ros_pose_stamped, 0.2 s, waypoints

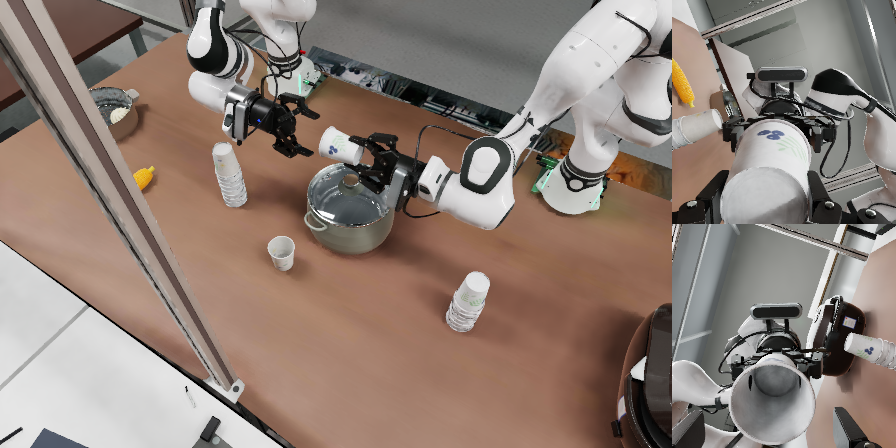R 494 -48 376, 0 100 -1, 34 -1 -94, 89. L 491 48 375, 2 -100 0, -34 -1 94, 56. Camera 1142 422 1090, -51 -33 -80, -53 85 -1
right_pose: {position: {x: 0.4943, y: -0.0478, z: 0.3762}, orientation: {x: -0.699, y: -0.123, z: -0.121, w: 0.694}}
right_gripper: {position: 0.0894}
left_pose: {position: {x: 0.4907, y: 0.0479, z: 0.3750}, orientation: {x: 0.697, y: -0.116, z: 0.129, w: 0.695}}
left_gripper: {position: 0.0560}

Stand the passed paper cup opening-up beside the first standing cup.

right_pose: {position: {x: 0.4936, y: -0.0430, z: 0.3757}, orientation: {x: -0.698, y: -0.125, z: -0.121, w: 0.695}}
right_gripper: {position: 0.0896}
left_pose: {position: {x: 0.4908, y: 0.0480, z: 0.3750}, orientation: {x: 0.697, y: -0.116, z: 0.129, w: 0.696}}
left_gripper: {position: 0.0161}
